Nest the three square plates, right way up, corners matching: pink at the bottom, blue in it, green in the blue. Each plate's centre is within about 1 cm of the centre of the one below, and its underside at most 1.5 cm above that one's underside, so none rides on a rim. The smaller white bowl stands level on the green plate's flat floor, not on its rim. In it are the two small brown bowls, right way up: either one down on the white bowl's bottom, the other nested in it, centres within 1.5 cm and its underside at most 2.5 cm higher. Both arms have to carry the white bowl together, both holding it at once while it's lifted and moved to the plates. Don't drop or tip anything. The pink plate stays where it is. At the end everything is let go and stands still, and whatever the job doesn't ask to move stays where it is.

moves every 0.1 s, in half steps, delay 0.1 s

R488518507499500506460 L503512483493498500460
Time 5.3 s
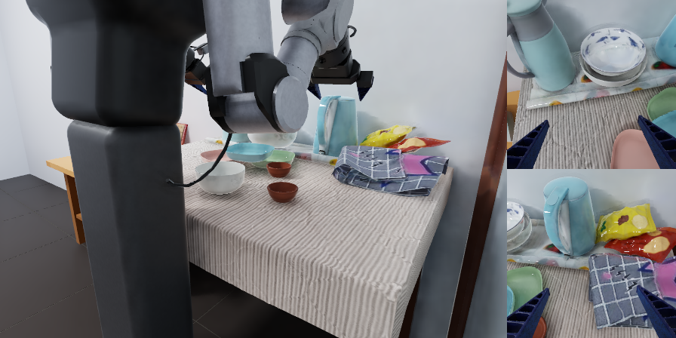C518 R558518455538558572589500454104e503514365 L470521523556560557571500430103e398515445

R475534513497500510460 L506526468487494499460
R463552517495500516460e508498484 L510536456482492499460e485500493
R460558520496500518460e519496479 L509540448477492499460e477498502
R462558516493498515465 L508540450481494501465
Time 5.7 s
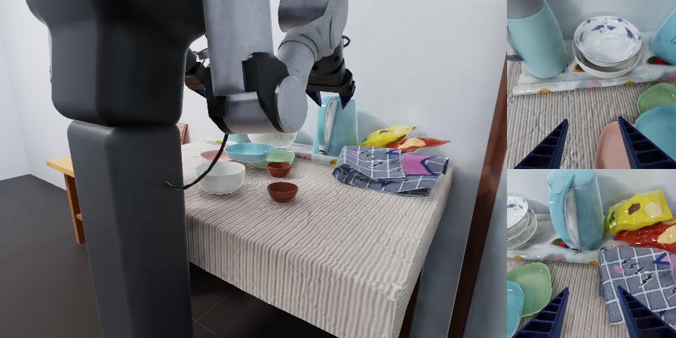C518 R553525458533562571588507453051e503514364 L472526517554565553575492434051e398515443

R459558518495498516481 L509538448481494501480
R458558521495498516495e510498493 L510542446478492501494e489500496
R457562519493500518500e522496489 L510542446477492499500e481498504
R476536511496498511500 L503528468487498502500
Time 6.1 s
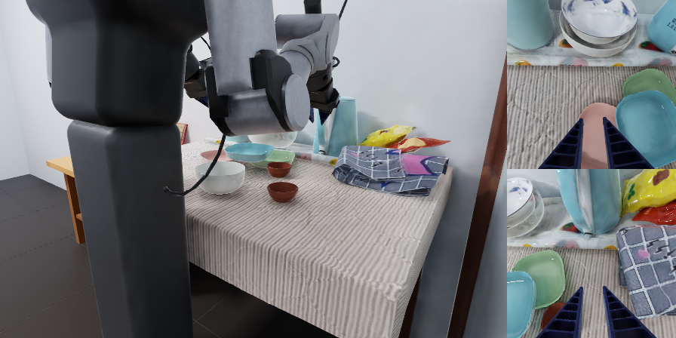C518 R545537462525568569587515453025e504514363 L474534506551573546578483440024e397515441

R473534515497498510500 L505528466486496501500
R469546518497500512500 L508536457483492500500e487498502
R455560520496500518500e523494498 L510544443478492501500e481496504
R474536512498500511500e543490488 L505528466487498502500
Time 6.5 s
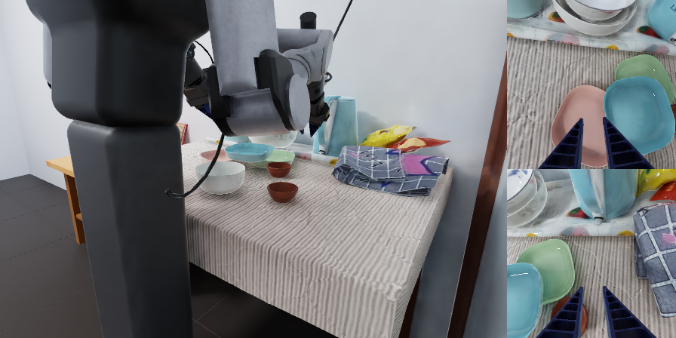C518 R537547466517572568585524453025e505514363 L475542497549578538581475448024e395515441

R478534511496496508500 L507526472487496499500
R471538519497498512500 L508532474484492499500e488496514
R471542519495500514500 L509534471483494500500e483494525
R478534514497500510500e526492505 L506526481490498503500
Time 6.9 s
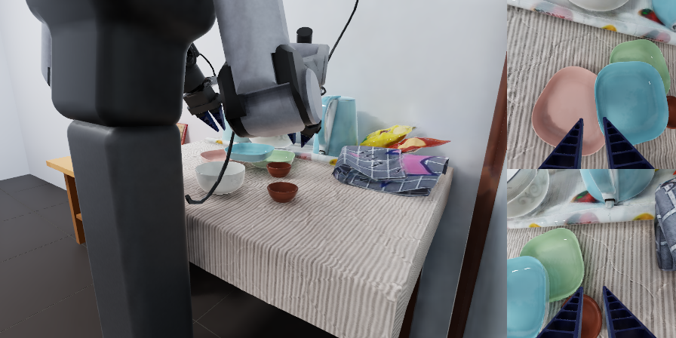C518 R533553468512574566584528453025e509513363 L476547492548582532583470453024e393514442

R484522512498500507500e536490498 L507516485493498500500
R493520508498498504500 L508514491494498499500e489494526
R494516512499498506500 L508516497494498499500e486490535
R499518508 L507514502496498501500
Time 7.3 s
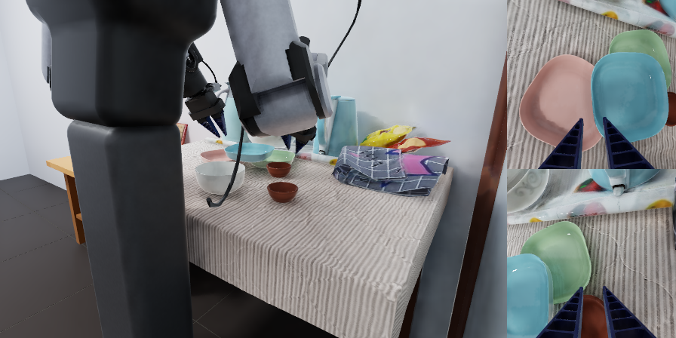C518 R530559471507576565582532453025e513511364 L478551489547584528584468457024e392514445

R498512511500500503500e522492506 L506510501
R497510510e525492504 L507508500496498501500
R499510506497498502500 L507508500e495494524
R498510507 L507508502494498499500e492492526
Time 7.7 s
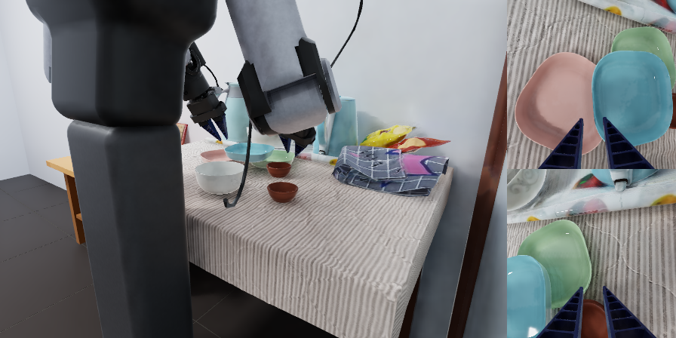C518 R530561472506576565582533453025e516511365 L479553489546585527585467459024e392513447

R500510507500500503500 L504510502
R498506504 L502506503
R497502502
hold
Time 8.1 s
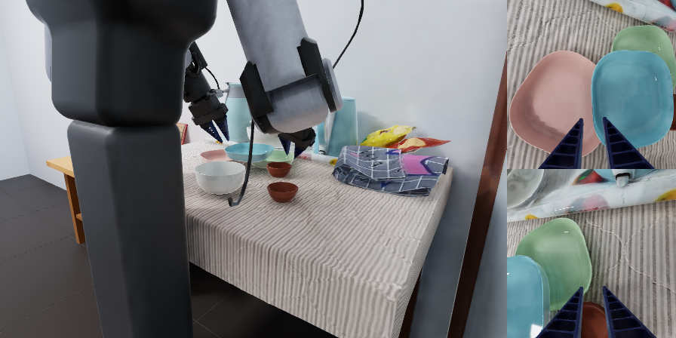C518 R530562473505577564581534453025e517510367 L479554489546585525585466460024e391512450

Re509496498
Re509496498
hold
hold
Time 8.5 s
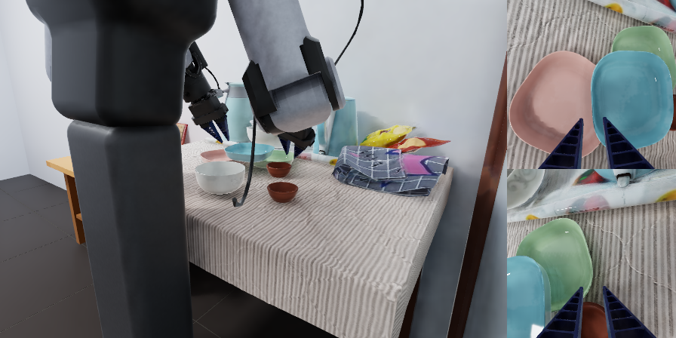C518 R529562473504577564581535453025e517510367 L480554489546585525585466460024e391512450

hold
L506514505
L513528508
L515532504
L514528502
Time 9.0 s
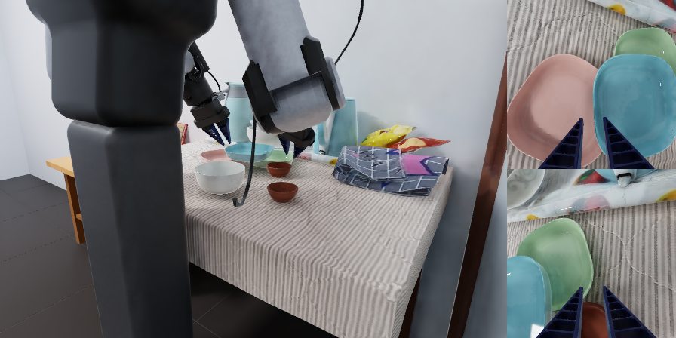C518 R529562474504577564581535453025e517510367 L481558491546585526585466460024e392512450

L508516501e498496514
L506510498e495494516
L506508501
L503506498499500498476
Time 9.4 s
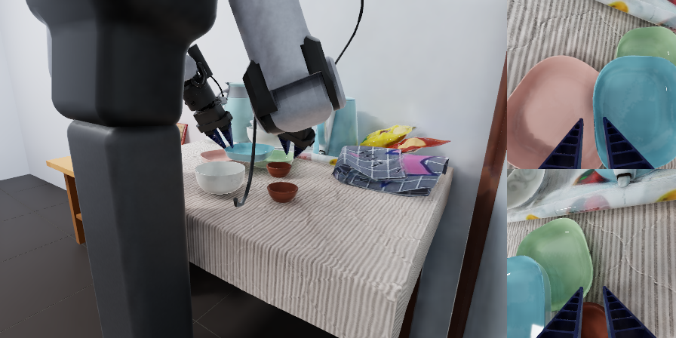C518 R529562473504577564581535453025e518510367 L483561492546585526585466460024e392512452

L500502497499500498476
L499502496498500501488
hold
hold
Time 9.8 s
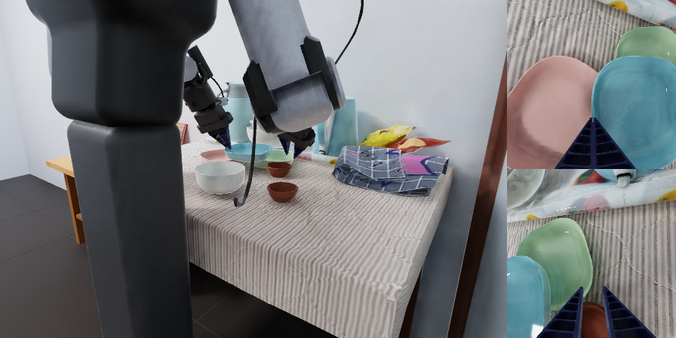C518 R529562473504577564581535453025e518510367 L483561492546585526585465460002e392512452

hold
L499484498
L497466500
L502468503
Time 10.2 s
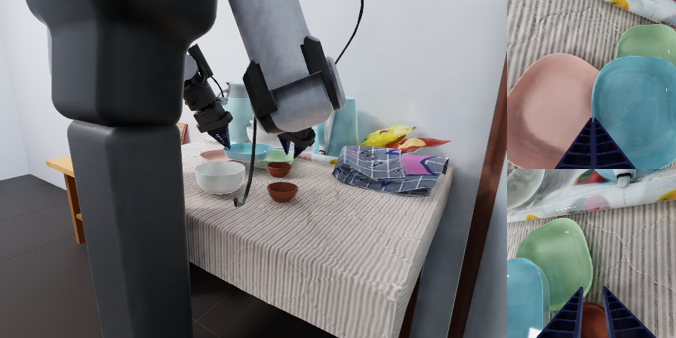C518 R529562473504577564581535453025e518510367 L483560491546585525585466461002e392512453

L502486503
hold
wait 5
R501516512 L494500509500508500499
R501530522 L487500517500514500499
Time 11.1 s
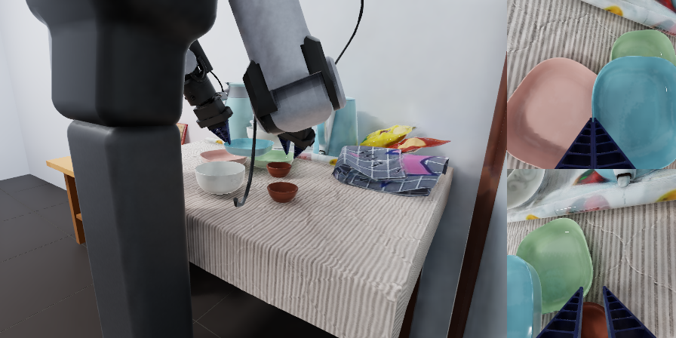C518 R530563474504576564581535453025e517510367 L483557491547585524585465459002e392511454

R499532523 L477498532502522499499
R500528520 L472498536502530499499
R499520516 L468500544503532500499
R498512511e516492508 L469500543501534502499
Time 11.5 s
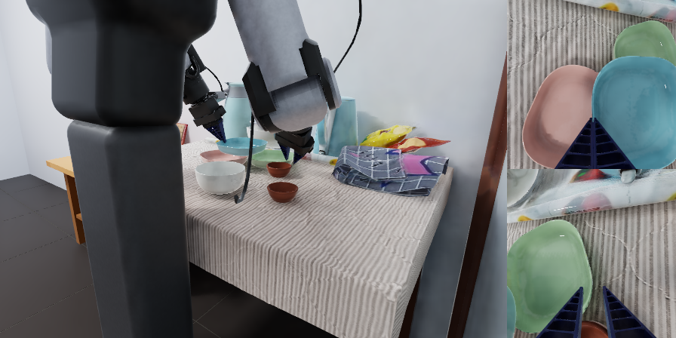C518 R530569478504577564581535453025e517510371 L477557497551585514573465441002e385506462

R499504506500500500475e520492503 L469500543501534502499
R501502502500500500475 L472500543502532499499
R500502500500500500488 L476504538500532500499
L481508534501532502499
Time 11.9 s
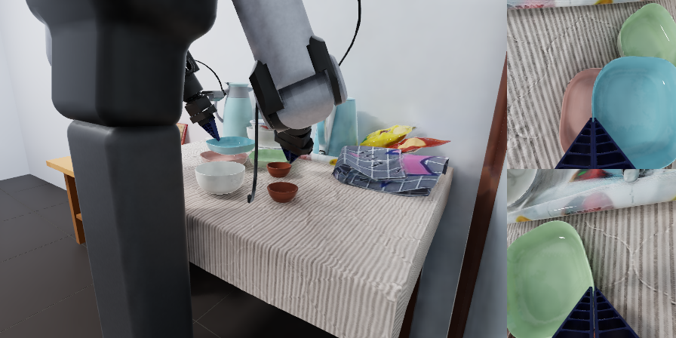C518 R530569479504576564581535453003e519509371 L472557504553585500555465424002e382500470

L485520526501520502499
L486534518500510500499
Re513494498 L492538506
Re514494499 L498536501
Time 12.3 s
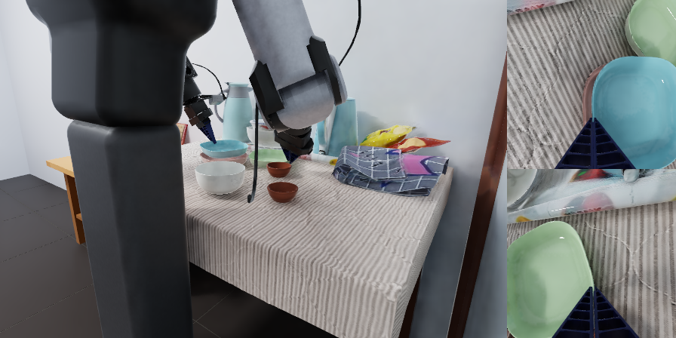C518 R530569479504576564581535453003e519509371 L469561508553585495547466419002e382498474

R499486498 L500526497
R499470498 L500518497
R500450503 L500510497500500500514
R501440504 L500506497500500500511
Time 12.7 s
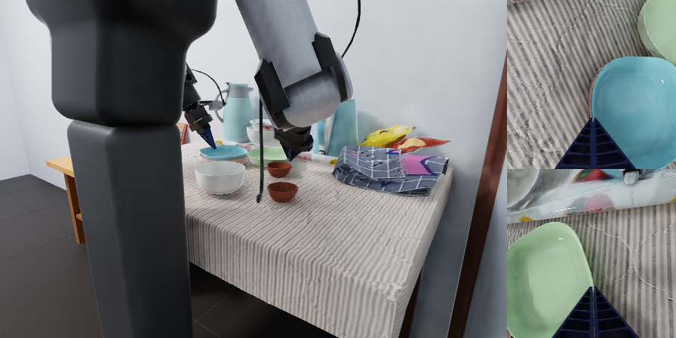C518 R529566478504577563581534453003e521508371 L469566508553585495547466419003e383499473

R500444507 L495484504500500500508
R501452504 L493462510
R500474503 L489450518
R501488504 L493452518
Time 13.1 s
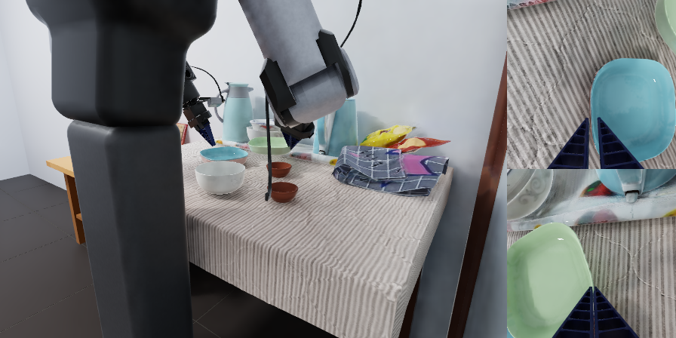C518 R530557479505577564581534453003e523507372 L467560510553585495547466419012e382497474

R500496503 L493460515
R500496503 L495466514
R500496503 L497478510
R500496503 L498482507
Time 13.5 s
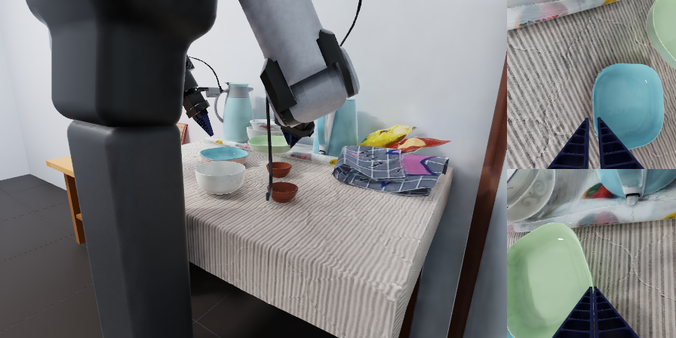C518 R530556479505577564581534453003e524507372 L466553512553585495547466419012e380495477

L496484505
L498484507
L498486507
L498486504
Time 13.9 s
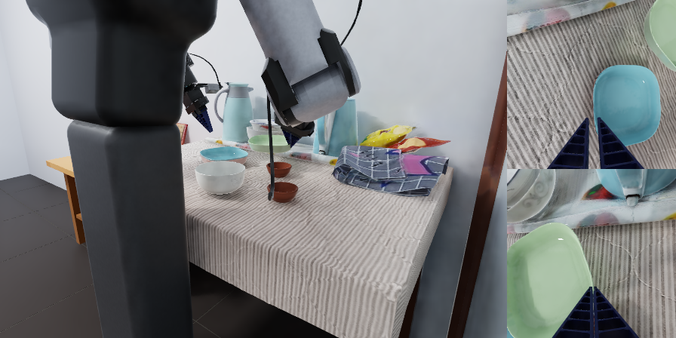C518 R530556479505577564581535453003e524507372 L466551513553585495547466419012e380494478

L498486504
L499488506e506502501
L499492506e507504500
L501496502
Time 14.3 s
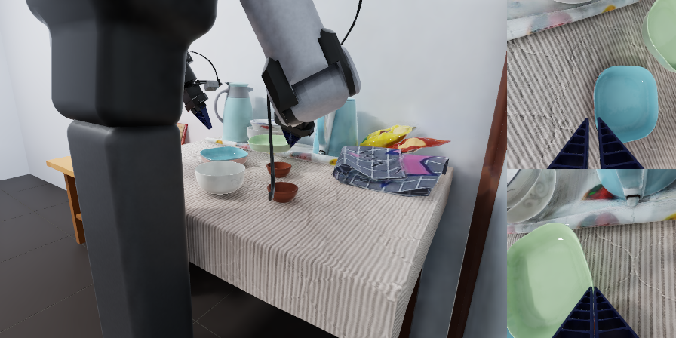C518 R530556479505577564581535453003e524507372 L465549514553585495547466419012e380493478

hold
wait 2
R491500504500492500498
R479500508500486500498
R466502515499478498498
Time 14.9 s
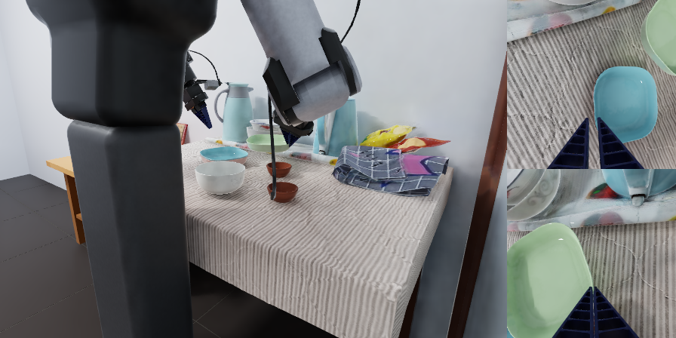C518 R527556480501576565583535457003e525506373 L465548514553585495547466419012e380493478

R457502519497470500498
R451500524497466500498
R449502525499466498498
R445502526499466498498
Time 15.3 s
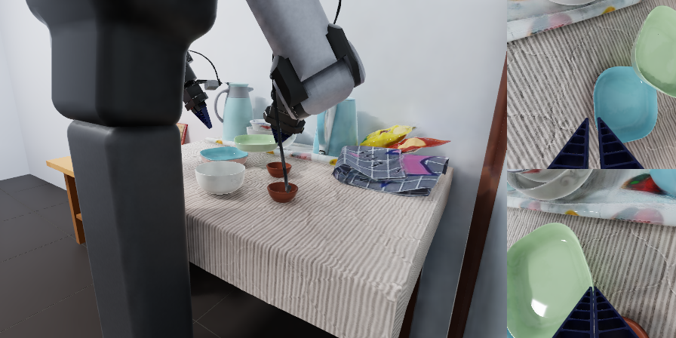C518 R518556484488577563590534475003e527504378 L465548514553585495547466419012e380493478

R440502527498466501498
R439502528498466501498
R439502528499466498498
R440504527499466498498
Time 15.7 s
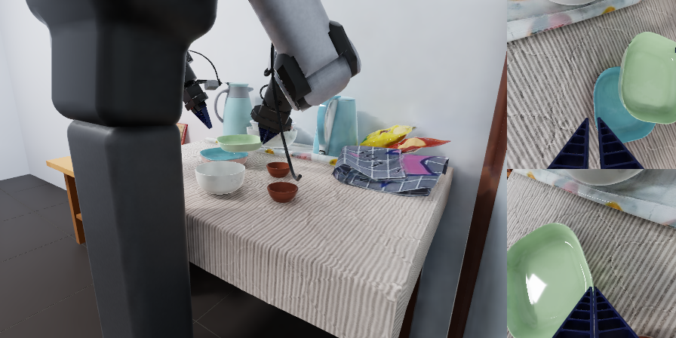C518 R506556489473577557594534498003e528501387 L465548514553585495547466419012e380493478

R443508527497466500498
R459524518497478500498
R473534510498488501498
R486540501498494501498
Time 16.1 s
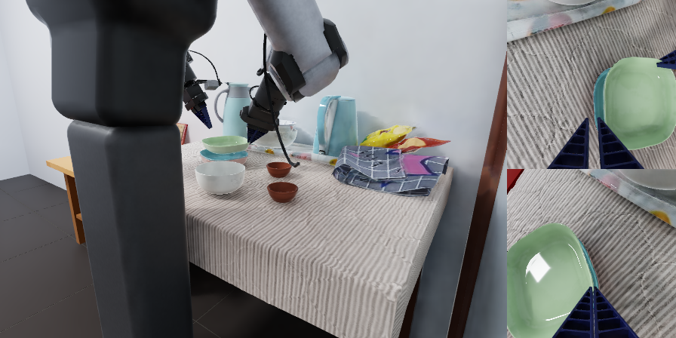C518 R495559494462578550592534517003e525498397 L465548514553585495547466419012e380493478

R496536501
R497526500e505496504
R496520495e510492503
R503510498499500498514
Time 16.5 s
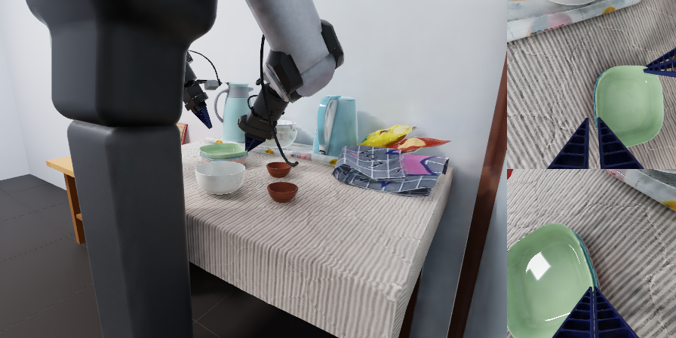C518 R494564495461578550592535518003e524498398 L465548514553585495547466419012e380493478

R500506497499500498510
R500504497499500498507
hold
hold
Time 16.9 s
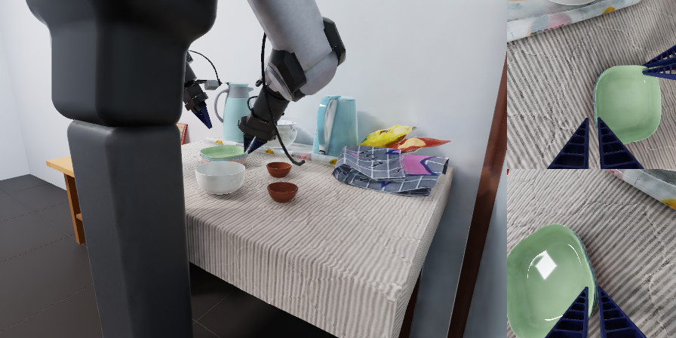C518 R495565494462578550592534518013e525497398 L465548514553585495547466419012e380493478

hold
R507482500
R516462501
R526434505
R531422502
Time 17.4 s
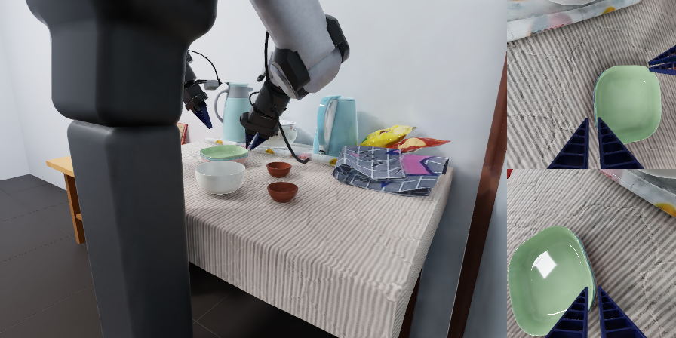C518 R497560494462579549592534518013e527496398 L465548514553585495547466419012e380493478

R530428503
R523442501
R510470500
R504488502
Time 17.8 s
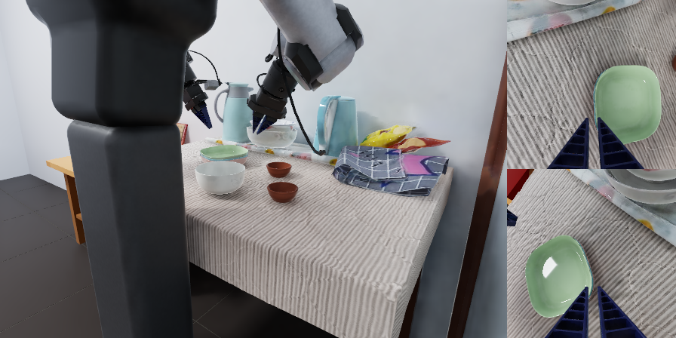C518 R502547494462578549593533518013e533492397 L465548514553585495547466419012e380493478

hold
hold
R499500481498504501500 L500500480498496504500
R497500462496506501500 L499500458495492506500
R494506442493508500500 L501502434492492509500
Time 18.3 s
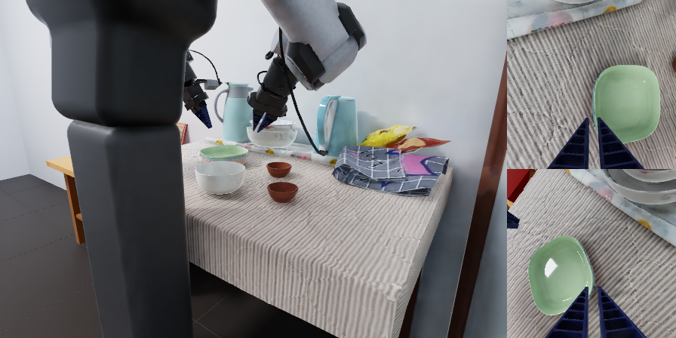C518 R502547490463579549593534515013e534493394 L465548511551586496551466421012e380494477

R493504436493508500500 L498504427490490510500
R493504436493508500500 L499502428490490510500
R493504436493508500500 L499504428491490512500
R492504432492508499500 L500502426491490512500
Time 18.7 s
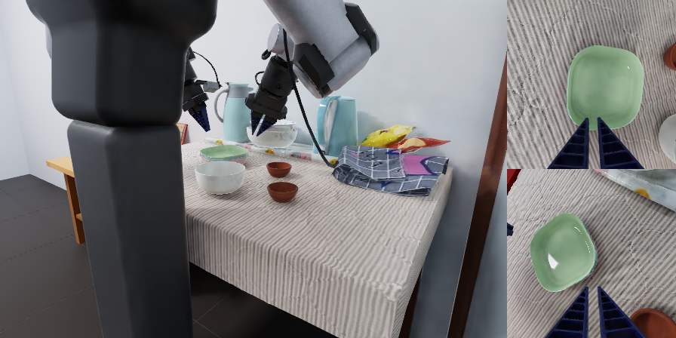C518 R501547479466581547593535508013e536495386 L465548499545589494559465427012e379496474

R492504429492508499500 L501502420490490510500
R494502458496504501500 L499502451495494506500
R494504458496506501500 L500502450495494506500
R494502442493510500500 L498502437492488509500
